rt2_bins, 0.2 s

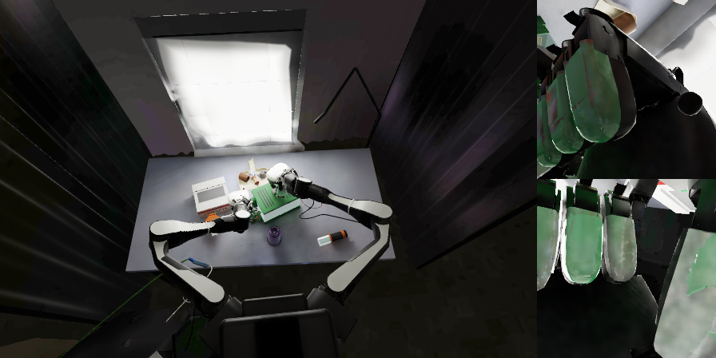R 475 -53 147, -29 59 -75, -92 -38 7, 21, tips 47 95 69, 48 48 71, 23 73 8, 36 71 -7, 49 71 -22. L 410 75 90, 5 -54 -84, 95 29 -13, 43, tips 26 -107 77, 27 -37 80, 18 -73 13, 35 -70 1, 50 -70 -13. Camera -133 8 1280, 51 -2 -86, -9 -100 -2

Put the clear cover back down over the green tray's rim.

0 129 129 130 130 127 128 150 128 128 128 128 128 128 128 128 128 128 128 128 128 128 128 126 130 126 124 120 132 126 128 128 128 128 128 128 128 128 128 128 128 128 128 128 128
